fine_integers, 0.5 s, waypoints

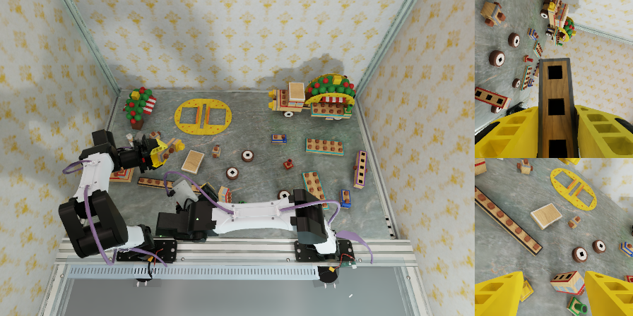R 139 122 189, 80 14 -59, 44 -80 41, 58. L 274 234 223, 38 -91 -18, 36 -4 93, 31. Camera -165 3 954, 49 -1 -87, 0 -100 1
13934,12231,18925,25069,9110,13318,5776,27372,23400,22256,16407,6181,572,3097

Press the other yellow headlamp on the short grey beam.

13168,10834,14649,27995,4956,8533,5792,27216,23336,22393,16396,6271,475,0
